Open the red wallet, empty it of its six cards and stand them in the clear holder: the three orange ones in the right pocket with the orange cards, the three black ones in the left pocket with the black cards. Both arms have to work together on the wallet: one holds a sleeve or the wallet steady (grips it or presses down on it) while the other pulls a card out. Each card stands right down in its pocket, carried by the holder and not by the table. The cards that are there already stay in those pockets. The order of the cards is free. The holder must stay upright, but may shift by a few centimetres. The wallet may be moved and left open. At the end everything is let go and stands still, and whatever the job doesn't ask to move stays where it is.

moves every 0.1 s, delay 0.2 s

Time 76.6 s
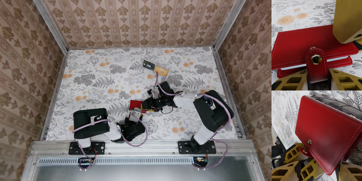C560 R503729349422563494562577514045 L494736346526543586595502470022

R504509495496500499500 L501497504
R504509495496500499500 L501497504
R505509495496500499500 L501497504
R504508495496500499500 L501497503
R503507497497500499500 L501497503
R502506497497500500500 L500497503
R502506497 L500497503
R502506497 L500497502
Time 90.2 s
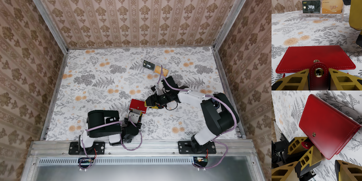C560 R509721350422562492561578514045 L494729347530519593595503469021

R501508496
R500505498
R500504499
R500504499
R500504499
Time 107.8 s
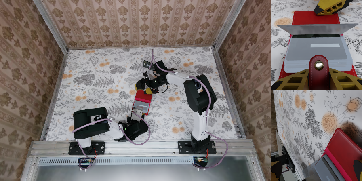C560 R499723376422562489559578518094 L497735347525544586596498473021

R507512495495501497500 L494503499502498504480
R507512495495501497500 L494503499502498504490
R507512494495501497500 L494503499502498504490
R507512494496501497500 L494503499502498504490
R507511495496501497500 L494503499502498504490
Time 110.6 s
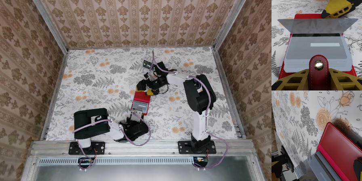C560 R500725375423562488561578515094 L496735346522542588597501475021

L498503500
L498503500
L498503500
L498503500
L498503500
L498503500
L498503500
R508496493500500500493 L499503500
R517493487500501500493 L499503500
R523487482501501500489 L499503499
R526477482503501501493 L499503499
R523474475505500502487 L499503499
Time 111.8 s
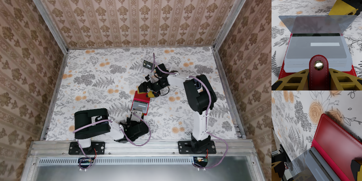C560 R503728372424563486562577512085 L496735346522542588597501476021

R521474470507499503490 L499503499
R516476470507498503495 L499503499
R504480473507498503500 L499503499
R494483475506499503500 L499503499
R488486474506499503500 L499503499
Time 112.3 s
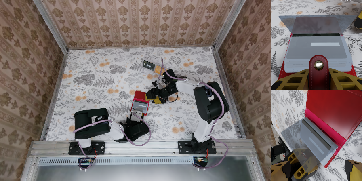C560 R513725359425564486564576509071 L496735346522542588597501476021

R482485475507500504500 L499503499
R475486490507500504500 L499503499
R469487505508501504500 L499503499
R465488517508502505500 L499503499
R463490520507502505500 L499503499
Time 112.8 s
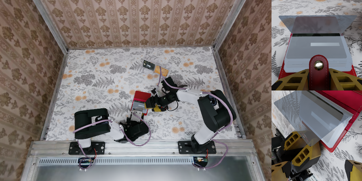C560 R510725347426565484564576510071 L496735346522542588597501476021

R469479525506503504514 L499502499
R475465529507502505514 L499502499
R484460534507502505508 L499503499
R493466533505501504500 L500502499
R500479530502501502500 L500502499
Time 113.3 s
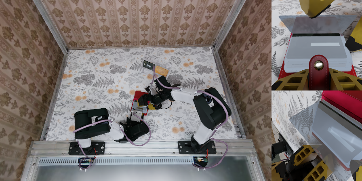C560 R501723351425565487563576512084 L496735346521542588597501476021

R505488530 L500502498
R505496527502498502500 L500502498
R503500525503497503500 L500502498
R500502519503496504500 L500503499
R498501514503496505500 L500503499
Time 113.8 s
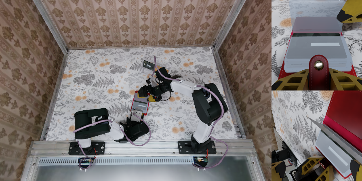C560 R503721363426566490565575510085 L495735346521542588597501476021

R496500511504496506500 L500502499
R496499512505497506500 L500502499
R498488511505497507500 L500502499
R501478510506498507500 L500502499
R503469508506498507500 L500502498
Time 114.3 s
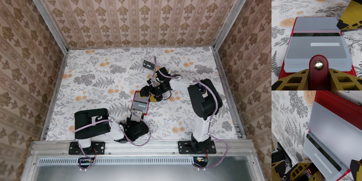C560 R505727365427567487566574509085 L495735346521542588597501476021

R504464505505497506500 L500502499
R501464505506497506500 L500502499
R497464506507497507500 L500502499
R495467505507497507500 L500502498
R494469506507498507500 L500502499
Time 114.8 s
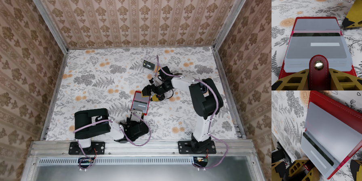C560 R508726366427567487567574508085 L495735346521542588597501476021

R494470507507498507500 L500502499
R493469508507498507500 L500502499
R493469507507498507500 L501502498
R493469508508498507500 L500502499
R493470508508498507500 L500502499
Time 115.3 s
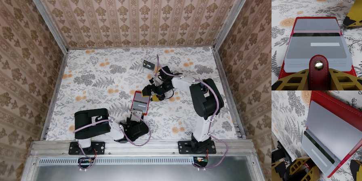C560 R508726366427567486567574508085 L495735346521542588597501476021

R493470507508498507500 L500502499
R493470507508498507500 L500502499
R493470507507498507500 L500502499
R494470507507498507500 L500502499
R493471507507498507500 L500502499
R500500500500500500500 L500502499
L500502499
L500502499
L500502499
R498491502502499502500 L501502498
R496483504504499504500 L501502498
R494476506506498506500 L500502499
R492468509508498508500
R492469509508498508500
R492469509508498508500 L501502498
R493469508507498508500 L501502498
R493470508507498508500 L500502499
R493470508508498508500
R493470509508498507500
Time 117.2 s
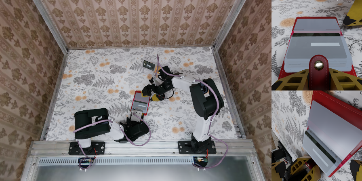C560 R508725366427566486566575508085 L495735346521542588597501476021

R493471508508498507500 L501502499
R493471508507498507500 L500502499
R493471508508498507500 L500502499
R493471508508498507500 L500502499
R494471508508498507500 L500502498
R494471508507498507500 L500502498
R494471508507498507500 L500502499
R493471508507498507500
R493471508508498507500
R493472508507498507500 L500502499
R493472508507498507500 L500502499
R494472508507498507500
R500500500500500500500
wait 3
R498493500500502495509
R496487499500504490509
R495480501500507486505
R491471503502507485500
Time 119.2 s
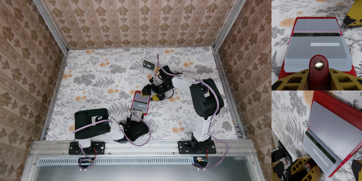C560 R509726365428568486568573507091 L495735346521542588597501476021

R490464505504508485500
R492461506505509485500
R493468504504510483500
R494475503504511480500
R495482502503512478500
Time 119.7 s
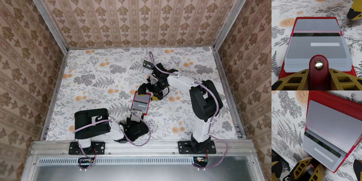C560 R506722365442581488581558501093 L495735346521542588597501476021

R496486502503513477500
R497491503502514476500
R498498502501514475500
R500501501500514474500
R501500501500514474500
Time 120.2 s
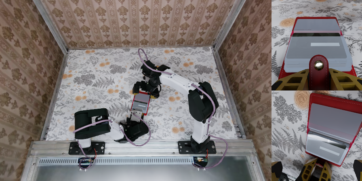C560 R501716365463593496593536493093 L495735346522542588597501476021

R501502501501513477500
R502506501502511480500
R504510499502510482500
R502511500502509483500
R501509502502507488500
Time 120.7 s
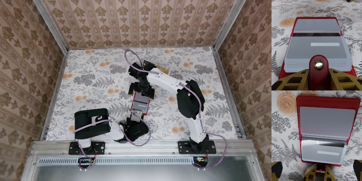C560 R499720364488599497598511482093 L495735346522542588597501476021

R501507502503505492500
R503505502503504495500
R502505502503503497500
R502507501503502497500
R501509502503501497500
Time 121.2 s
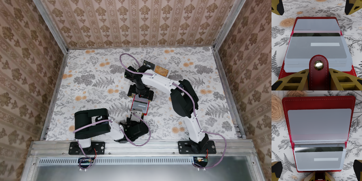C560 R499724364498600497597501476093 L495735346522542588597501476021

R499509503503501498500
R498509504503501499500
R498509503503501498500
R499507503503501498500
R498505503503501498500
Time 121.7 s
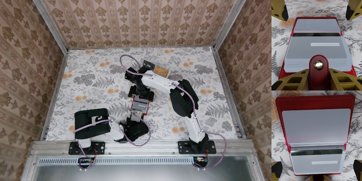C560 R500727364499600496597500476093 L495735346522542588597501476021

R499503503503501498500
R499503503503501498500
R499503503503501498500
R499503503503501498500
R499503503503501498500
R499503502503501498500
R499503502
R499502501
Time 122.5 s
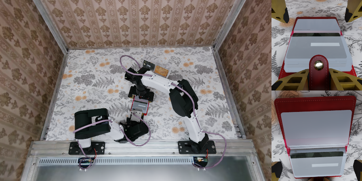C560 R500728364500600497597500475093 L495735346522542588597501476021

hold
hold
hold
R499506500501497500500
R498510500500494500500
R498512499500492500500
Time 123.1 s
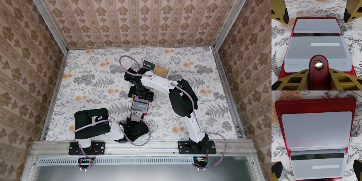C560 R499728365501600499597499475093 L495735346522542588597501476021

R497508500500493500500
R498507500501494500500
R498506501501495501500
R499508501501496501500
R499509501501497500500
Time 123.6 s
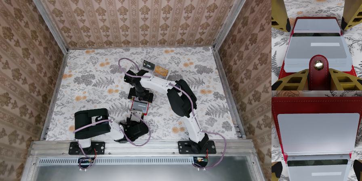C560 R499732364501600498598498478093 L495735346522542588597501476021

R498506501500497500500
R498503501500497500500
R498501501500497501500
R498498501501497501500
R498498501501497501500
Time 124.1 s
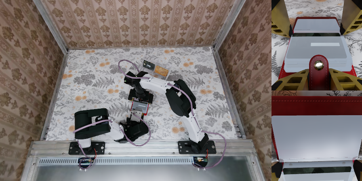C560 R499735364502600498598498479093 L495735346522542588597501476021

R499498500500497501500
R499498500500497501500
R499498500500497500500
R499498500500497500500
R499498500500497501500
R499498500500497501500
R499498500500497501500
R499498500500497500500
R499498500500497500500
R500498500500499501500
R500498500500500502500
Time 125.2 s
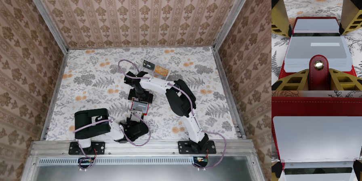C560 R499735364501600499598499479093 L495735346522542588597501476021

R501498500501501502500
R501497500501502503500
R502496500500503503500
R502492500500504503500
R502491499500504503500
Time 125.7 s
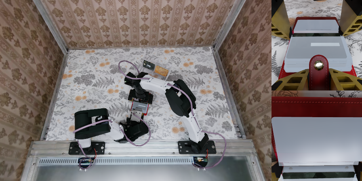C560 R499736365501600499598499479093 L495735346522542588597501476021

R502490499500504503500
R502490498500503503500
R502490499499504503500
R502490499499504503500
R502489498499503503500
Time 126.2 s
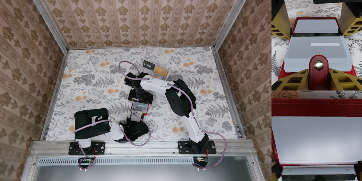C560 R499737365500600500598500479093 L495735346522542588597501476021

R501489498499503503500
R501489498499503503500
R501489498499503503500
R501489498499503503500
R501489498499503503500
R501490498499503503500
R501490497499502502500
R500492497
R500493498
R500493498
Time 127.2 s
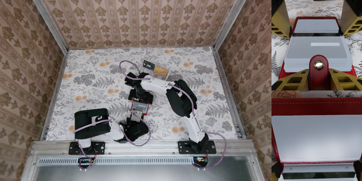C560 R499736365499600501597501477094 L495735346522542588597501476021

R501493498
R500493498
R501493498
R501493498
R500493498
R500493498
R501493498
R500493498
R500493498
R501493498
R500493498
R500493498
R500493498
R501493498
R500493498
R500494498
R501494499
R501494499
R501494499
R501494499
R501494499
R501495499
R501496500
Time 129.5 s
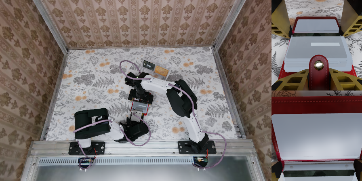C560 R499736364499600500597501477094 L495735346522542588597501476021

R500498501
R501499502
R501499502
R501499502
R501499502
R501499502
R501499502
R500499502
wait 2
R501499502
R501498502
R501498503
R502498503
R502498503
R501498503
